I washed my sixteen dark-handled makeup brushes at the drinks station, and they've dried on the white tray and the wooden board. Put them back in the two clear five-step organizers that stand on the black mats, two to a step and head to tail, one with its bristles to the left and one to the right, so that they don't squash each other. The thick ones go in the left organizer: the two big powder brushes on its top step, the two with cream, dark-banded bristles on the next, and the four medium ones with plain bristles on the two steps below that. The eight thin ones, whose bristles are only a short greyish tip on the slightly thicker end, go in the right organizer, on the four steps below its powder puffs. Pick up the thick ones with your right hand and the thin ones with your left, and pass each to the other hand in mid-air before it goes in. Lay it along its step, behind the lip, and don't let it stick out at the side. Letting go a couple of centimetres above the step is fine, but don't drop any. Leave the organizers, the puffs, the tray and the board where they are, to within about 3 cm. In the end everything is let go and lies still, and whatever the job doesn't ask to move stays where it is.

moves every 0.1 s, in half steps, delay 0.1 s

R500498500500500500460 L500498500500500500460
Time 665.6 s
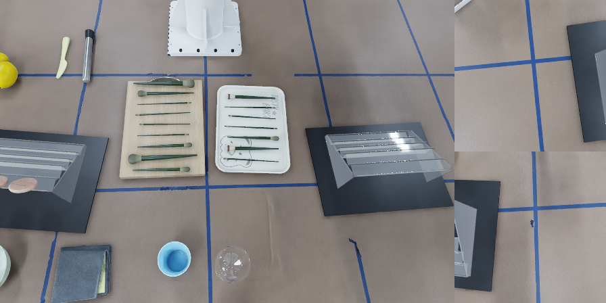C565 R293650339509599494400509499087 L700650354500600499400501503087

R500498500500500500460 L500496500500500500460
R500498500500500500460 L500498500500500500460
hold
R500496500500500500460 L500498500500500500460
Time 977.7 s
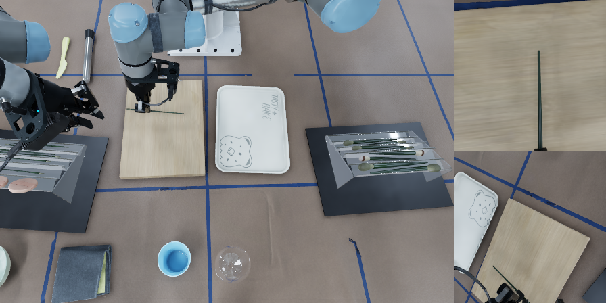C565 R436647334538590522422544454032 L452688366492600495496495400003

L420402424450588540497
L420388422442592539497
L424376424436590537497
L429368428432586533497
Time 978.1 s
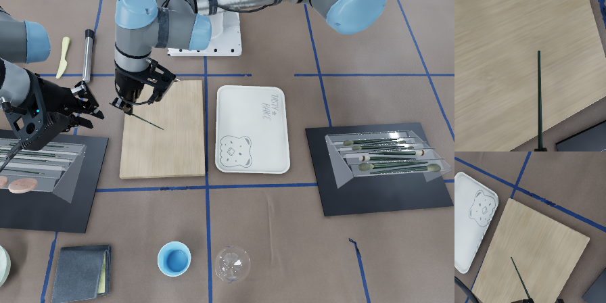C565 R436647334538590522423544454032 L441677357471594483464473411003

L437366435430580529497
L449370443431572525497
L460380452437560521497
L472398463445548517497
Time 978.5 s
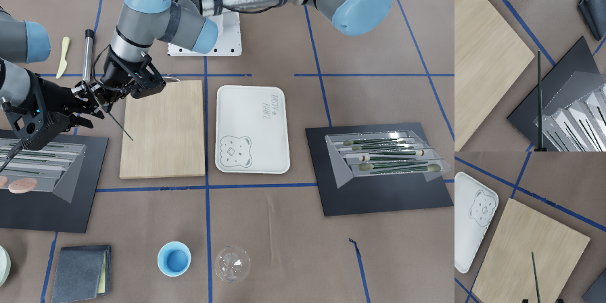C565 R436647334538590522423544454032 L433661350451582471443445439003

L481424471459534512497
L491452482474522507497
L497474488484512503497
L500488492492506502497
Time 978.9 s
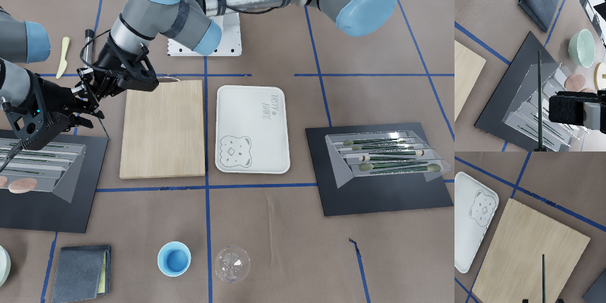C565 R436647334538590522423544454032 L430650346441573465438432460003

L502496494
L504498496
L504500496
L504502496
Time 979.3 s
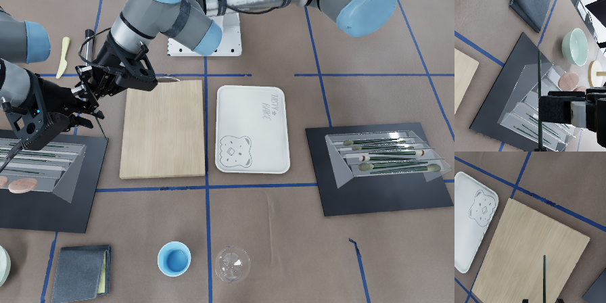C565 R436647334538590522423544454032 L429649346440572465438430463003

L504502496
hold
hold
hold
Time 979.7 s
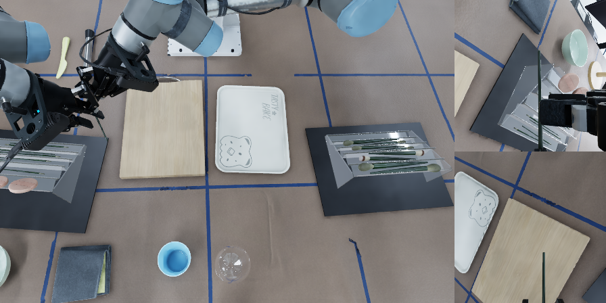C565 R436647334538590522423544454032 L430649345440572464438430464003

hold
hold
R500506502500500500488
R502512506500500500488
R502512506500500500488
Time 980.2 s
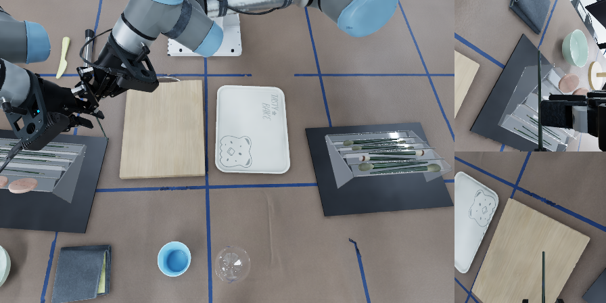C565 R436647334538590522423544454032 L430649345440572464438430463003

R504516508
R504516508500500500495
R504514506
R502510504
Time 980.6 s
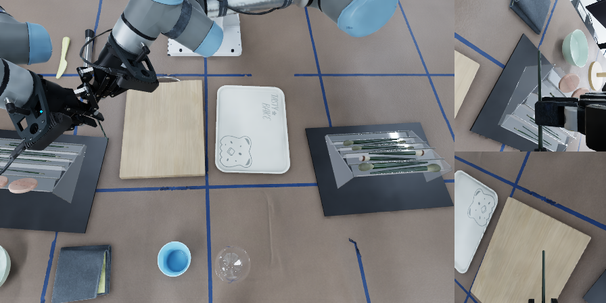C565 R436649335538590522423544454020 L430649345440572465438430463003

R502508502500500500480
R502504502500500500480
R502502500500500500480
R500502500
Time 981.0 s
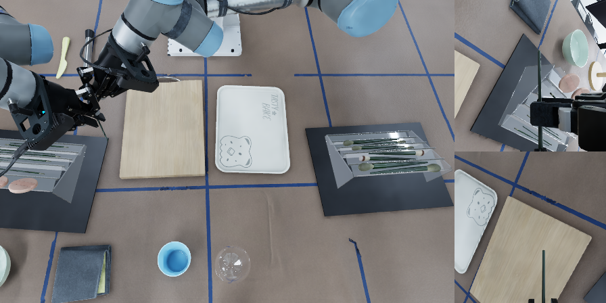C565 R436650336538590522423544454015 L430649345440572465438431463003

R500500500500500500489 L498500502500500500518
L498500502500500500518
L498500502500500500518
L498500502500500500518
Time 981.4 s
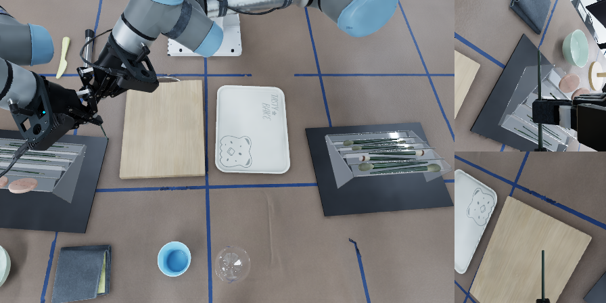C565 R436650336538590522423544454004 L430649345440572465438431463006

R498492500 L506492504500500500513
R496486498 L512486507
R492476496 L518478509
R488466493 L523476511
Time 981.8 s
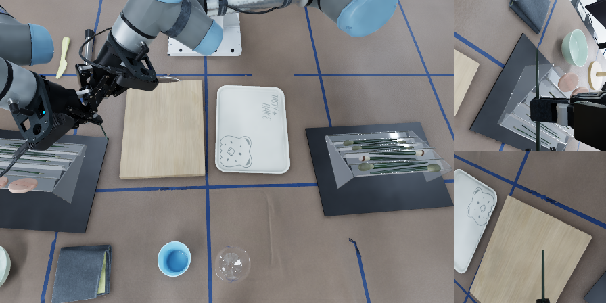C565 R436650336537590522422544454004 L430648346440572465438430463021

R490470494 L520482509
R492476494 L516488507
R496482496 L512494503
R498488496 L508498500
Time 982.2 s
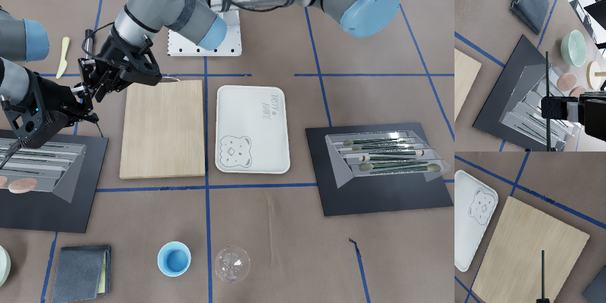C565 R435647335537590522422544454004 L432646347440572465438430463021

R500492496 L506500498
R500494498 L504500498
R500496498 L504500498
hold
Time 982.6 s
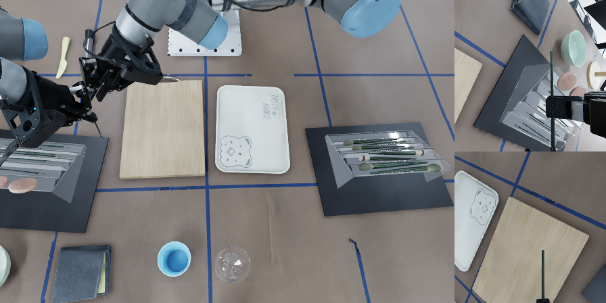C565 R435646335538590522422544454004 L433646347440572465438431463021

hold
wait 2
R496504498498498500496
R482516493492492502496
R459532486484482503496
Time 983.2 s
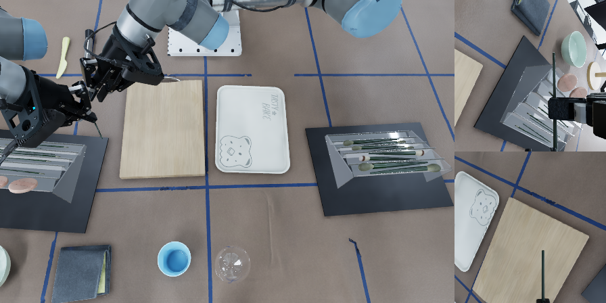C565 R435646335538590522423544454004 L433646347440572465438431463021

R431554477472472507496
R403572469461460512496
R378586464453448516496
R356594459447438521496
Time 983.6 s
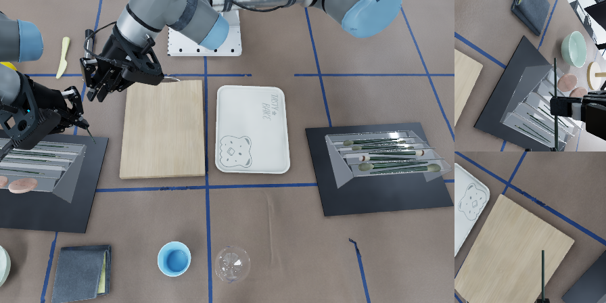C565 R428651332534593516427536442004 L433646347440572465438431463021

R340596458443430527496
R328592455442424531496
R322584457442422535496
R322574459446422539496
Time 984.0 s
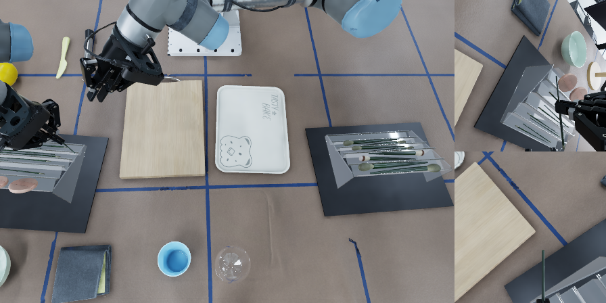C565 R409662326522598501444513418004 L433646347440572465438431463021

R328560463452424542496
R339548468458430542496
R357536475464438538496
R383526480472448533496
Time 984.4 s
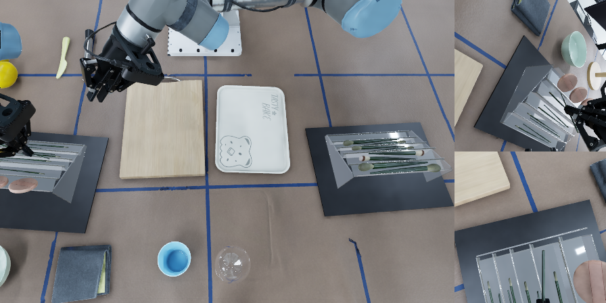C565 R389669321508598484473487405004 L433646347440572465438431463021

R413518488481462525496
R444512493487476517496
R468508498494486510496
R484506499496492506496
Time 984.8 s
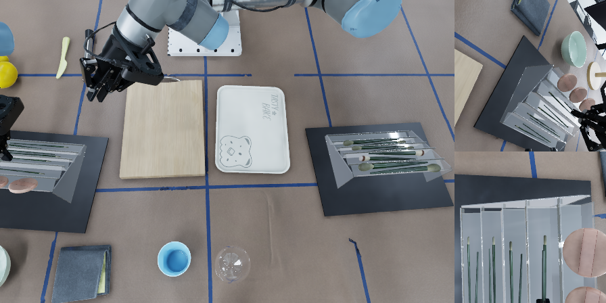C565 R377672319500597475492476403004 L433646347440572465438431463021

R492504502
R496504502
R498504502
R500504502
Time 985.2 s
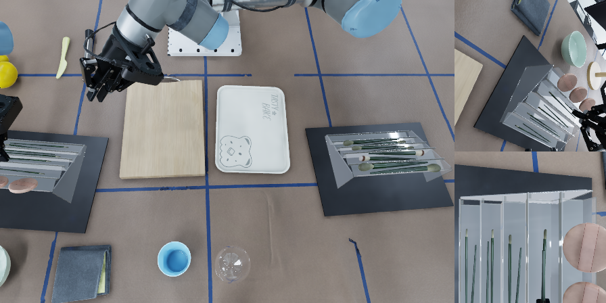C565 R376672319499597474495474404004 L433646347440572465438431463021

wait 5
R498510500
R500520498
R500520498
R500524498
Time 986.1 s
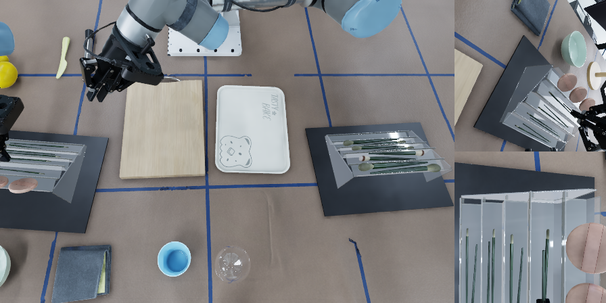C565 R376673319499597474495474404004 L433646347440572465438431463021

R500526496
R500524496
R500520496
R502518496
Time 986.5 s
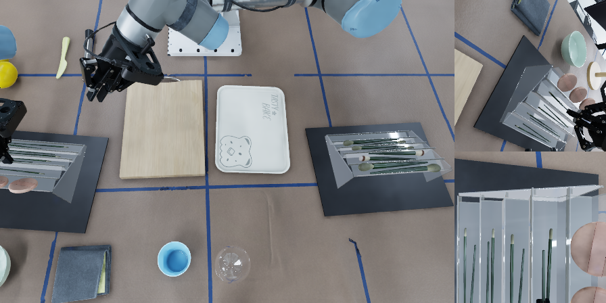C565 R375676319499597474495474404004 L433646347440572465438431463021

R502512498
R502508498
R502504498500500500514
R502502498500500500505
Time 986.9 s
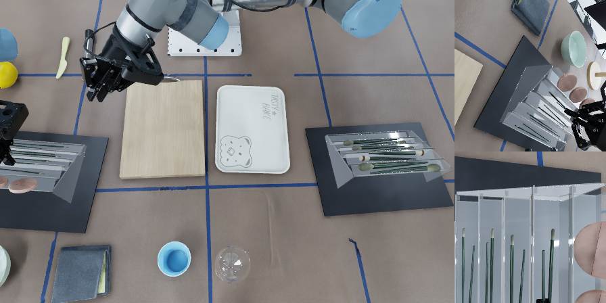C565 R375678319499597474495474404004 L433646347440572465438431463021

R502500498500500500505
R502500498500500500505
R500492500
R500486502
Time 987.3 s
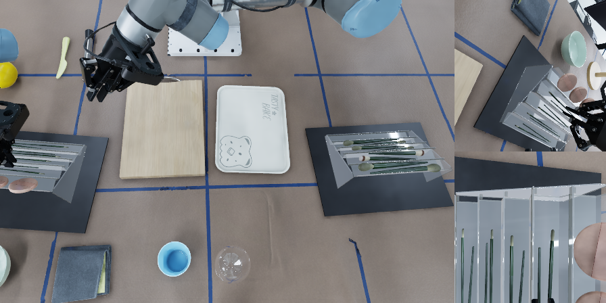C565 R376678319499597474495474404011 L433646347440572465438431463021

R500482504
R500480502
R498474504 L500492500500500500539
R496468504 L500482500500500500539
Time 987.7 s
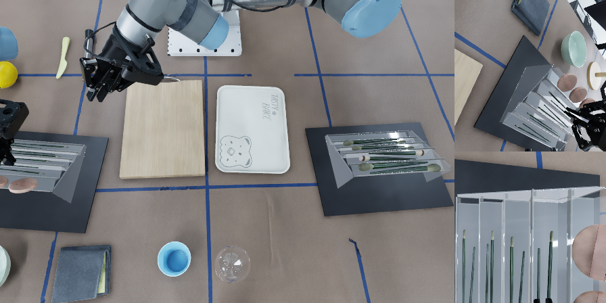C565 R376677319499597474495474403009 L433646347440572465438431463021

R496464504 L500474500500500500539
R498460506 L500470500500500500539
R498464504500500500536 L500470498500500500531
R498470504500500500536 L500474498500500500516
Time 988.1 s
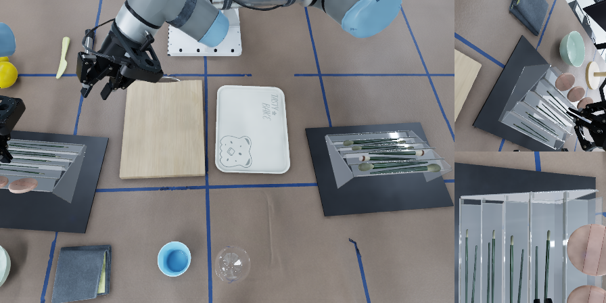C565 R376673319499597474495474403009 L433643347440572465438431463052

R498480502500500500536 L500482498
R496486502500500500536 L500488498
R496492502500500500527 L500494498
R496494502500500500513 L500496498
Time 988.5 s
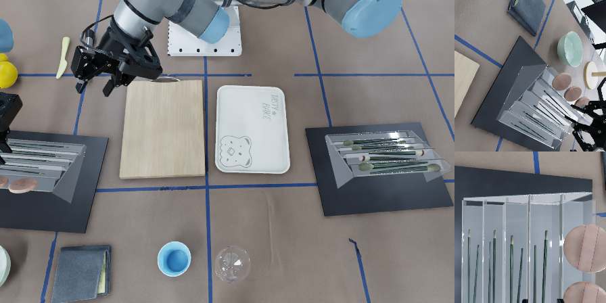C565 R376671320499597474495474403038 L433641348440572465438431463060

R498496500 L500498498
hold
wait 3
R500470498
R500406496
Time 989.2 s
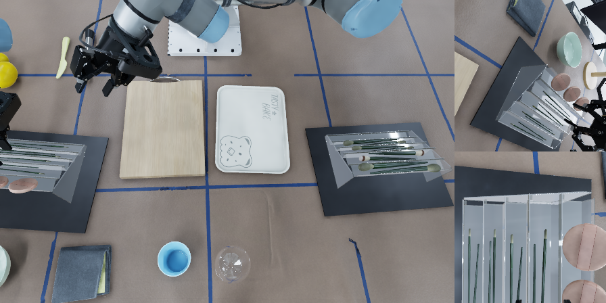C565 R376670320499597474495474403045 L433641347440572465438431463060

R500342498
R500326502
R502360504
R502408504
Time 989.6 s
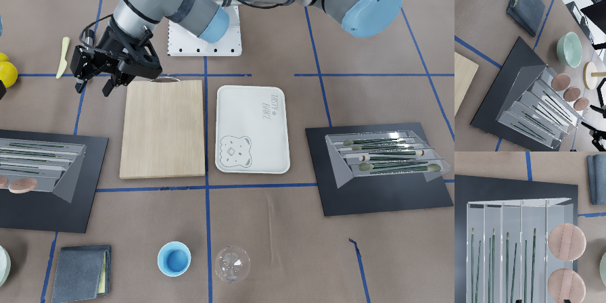C565 R375655319499597474495474403045 L433641347440572465438431463060

R502450502
R502476500
R502488500
R502494500
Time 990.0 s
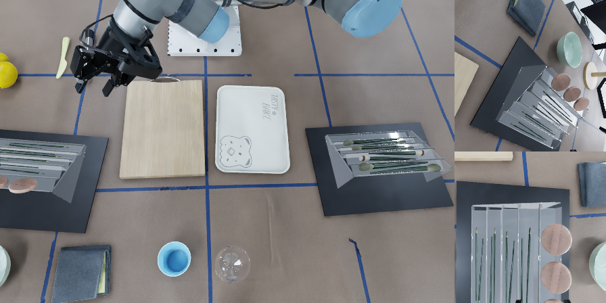C565 R375647320499597474495474403045 L433641347440572465438431463060

hold
hold
hold
hold
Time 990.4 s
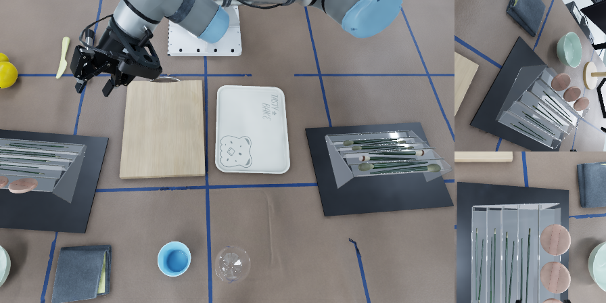C565 R376646320499597474495474403045 L433641347440572465438431463060

hold
hold
hold
hold
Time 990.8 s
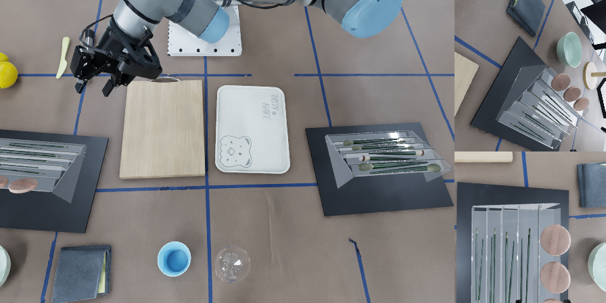C565 R376646320499597474495474403045 L433641347440572465438431463060

hold
hold
hold
hold
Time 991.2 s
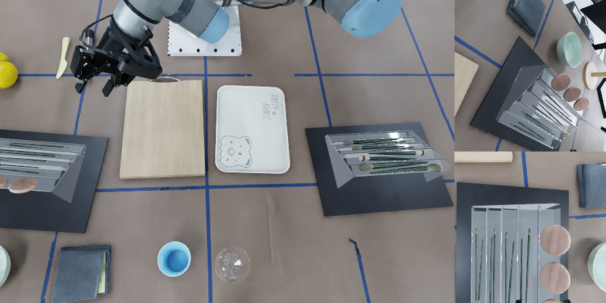C565 R376646320499597474495474404045 L433641347440572465438431463060

hold
hold
hold
hold
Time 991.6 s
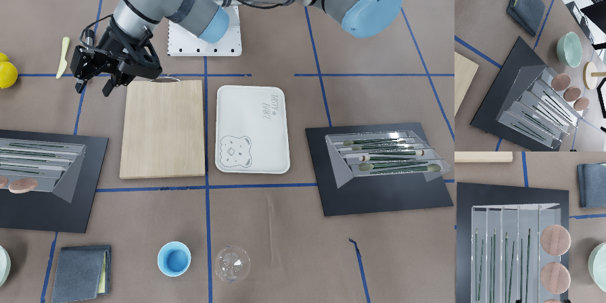C565 R376646320499597474495474403045 L433641347440572465438431463060

done
